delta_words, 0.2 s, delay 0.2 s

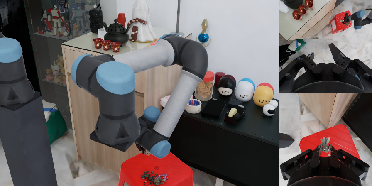R 40 966 1168, -6 96 29, 96 -2 27, 26. L -356 299 1341, -1 100 -2, 36 -2 -93, 85. Camera 1048, 0 48 88, 100 0 0

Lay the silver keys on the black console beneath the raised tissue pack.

R right 4 up 19 away 6 tipaway 8 cw 7 tipleft 1 close 26 L right 0
